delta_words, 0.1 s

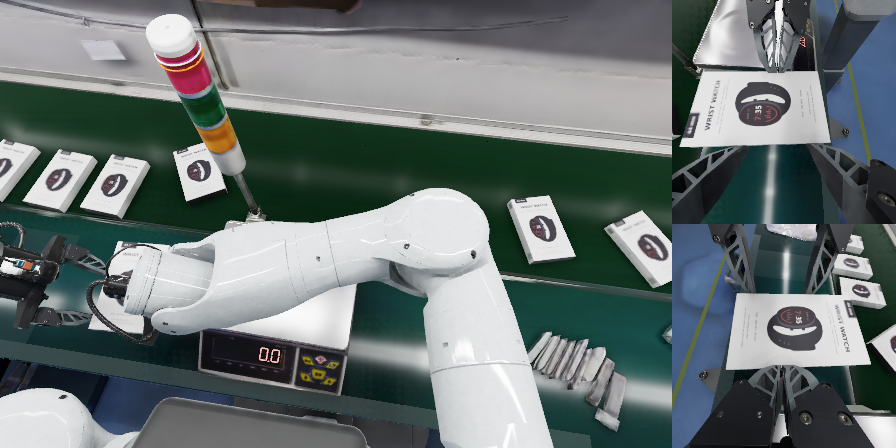R -317 639 160, -52 84 16, 14 -10 98, 0. L -430 637 169, 47 88 -3, -7 1 -100, 69. Camera 791, 0 90 44, 100 0 0

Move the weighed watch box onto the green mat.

R left 55 down 15 near 10 tipleft 2 open 1 L left 41 down 22 near 9 tipnear 1 close 1
